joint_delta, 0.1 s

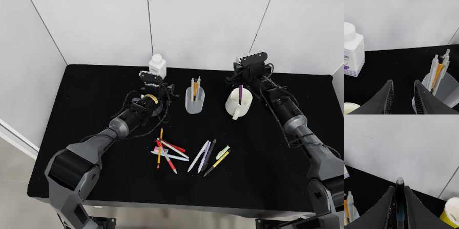R joints 15 94 -78 -2 12 -4, 494 -163 255, 87 27 -42, 32 -94 7, 8. L joints -28 101 -68 0 -3 -13, 471 69 157, 79 -41 -46, -35 -91 22, 23. Camera -48 51 900, 48 0 -88, 2 -100 1

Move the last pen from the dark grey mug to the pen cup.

R535531429518571541492 L531475484484600475503
